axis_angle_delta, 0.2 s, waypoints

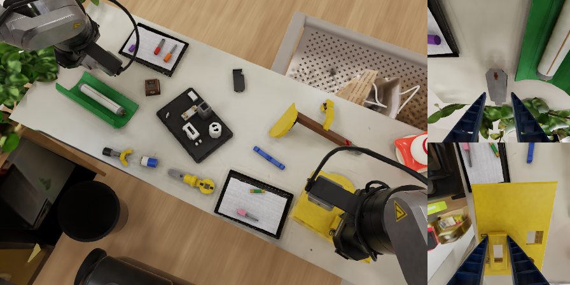R 337 -375 132, 0 6 -100, 98 -19 -1, 28. L 526 304 50, 14 24 -96, -98 17 -10, 39. Camera 228 -157 758, 27 10 -96, 35 -94 0

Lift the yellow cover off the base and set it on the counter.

right position: -2.6 -6.2 -1.9; rotation: -0.40 0.07 0.91 2.8; gripper: 0.0
left position: 0.0 0.0 0.0; gripper: 3.8
